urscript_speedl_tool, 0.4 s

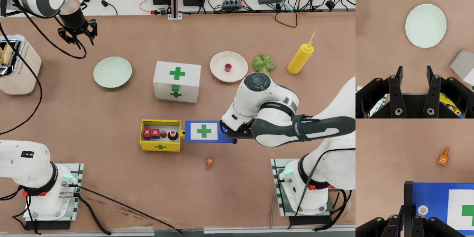R 231 920 396, 3 100 0, -100 3 2, 14. L -366 741 689, 0 100 0, 94 0 35, 49. Camera 1070, 0 90 44, 100 0 0

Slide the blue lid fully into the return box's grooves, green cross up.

speedl(in_tool([0.007, 0.019, 0.023, -0.01, 0.01, 0.03]), a=5) # right
rq_move(254) # right
speedl(in_tool([0.000, 0.000, 0.000, 0.00, 0.00, 0.00]), a=5) # left
rq_move(112) # left
